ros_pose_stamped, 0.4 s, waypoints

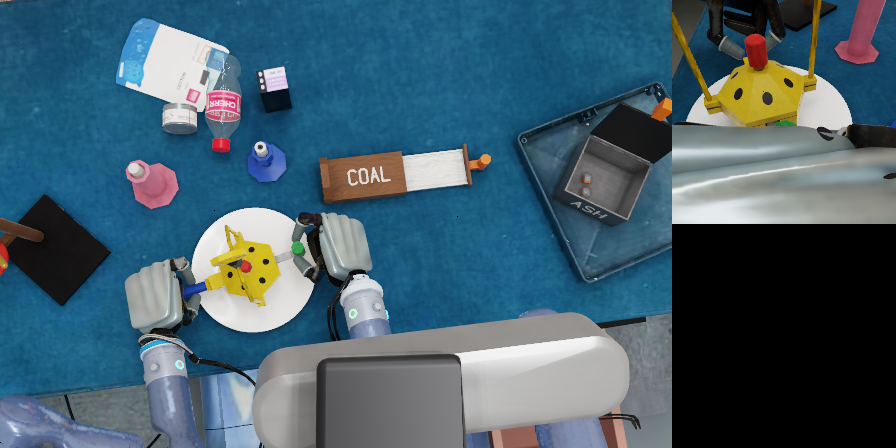R 372 56 86, -1 85 -52, 100 0 -2, 18, tips -32 86 129, -30 128 130, -28 83 92, -42 84 79, -72 97 92. L 322 229 50, 15 -49 -86, 96 28 1, 13, tips 15 85 121, 13 122 123, 15 85 84, 29 85 71, 58 99 87. Camera 239 3 1121, 16 -1 -99, -6 -100 0
right_pose: {position: {x: 0.3721, y: 0.0564, z: 0.0858}, orientation: {x: -0.619, y: -0.614, z: -0.341, w: 0.350}}
right_gripper: {position: 0.0185}
right_thumb: {thumb_x: -0.0323, thumb_y: 0.0859, thumb_z: 0.1285}
right_index: {index_x: -0.0303, index_y: 0.1276, index_z: 0.1301}
right_middle: {middle_x: -0.0278, middle_y: 0.0833, middle_z: 0.0919}
right_ring: {ring_x: -0.0420, ring_y: 0.0843, ring_z: 0.0786}
right_little: {little_x: -0.0716, little_y: 0.0974, little_z: 0.0924}
left_pose: {position: {x: 0.3223, y: 0.2294, z: 0.0496}, orientation: {x: 0.579, y: 0.771, z: -0.155, w: 0.214}}
left_gripper: {position: 0.0133}
left_thumb: {thumb_x: 0.0155, thumb_y: 0.0851, thumb_z: 0.1215}
left_index: {index_x: 0.0128, index_y: 0.1224, index_z: 0.1227}
left_middle: {middle_x: 0.0150, middle_y: 0.0849, middle_z: 0.0844}
left_ring: {ring_x: 0.0292, ring_y: 0.0852, ring_z: 0.0710}
left_little: {little_x: 0.0579, little_y: 0.0988, little_z: 0.0873}

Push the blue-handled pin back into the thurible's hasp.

right_pose: {position: {x: 0.3720, y: 0.0572, z: 0.0859}, orientation: {x: -0.619, y: -0.615, z: -0.340, w: 0.351}}
right_gripper: {position: 0.0396}
right_thumb: {thumb_x: -0.0335, thumb_y: 0.0829, thumb_z: 0.1302}
right_index: {index_x: -0.0320, index_y: 0.1354, index_z: 0.1321}
right_little: {little_x: -0.0716, little_y: 0.0975, little_z: 0.0925}
left_pose: {position: {x: 0.3236, y: 0.2267, z: 0.0493}, orientation: {x: 0.578, y: 0.770, z: -0.159, w: 0.218}}
left_gripper: {position: 0.0353}
left_thumb: {thumb_x: 0.0165, thumb_y: 0.0817, thumb_z: 0.1234}
left_index: {index_x: 0.0144, index_y: 0.1315, index_z: 0.1261}
left_little: {little_x: 0.0578, little_y: 0.0987, little_z: 0.0872}
